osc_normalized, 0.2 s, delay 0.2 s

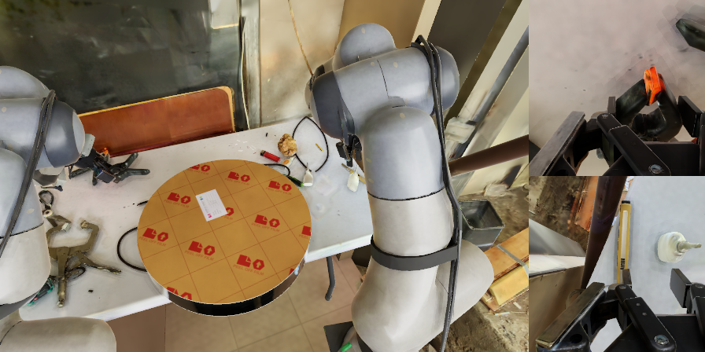R 548 -442 82, -29 -14 -95, -53 85 4, 44. L 665 350 33, 19 -41 -89, 90 43 -1, 62. Camera -187 -10 865, 67 -12 -73, -17 -99 0

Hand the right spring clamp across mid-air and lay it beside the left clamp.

[0.000, -0.034, -0.018, -0.007, 0.003, -0.022, 0.00, 0.000, -0.004, -0.005, -0.001, 0.001, 0.004, 0.50]
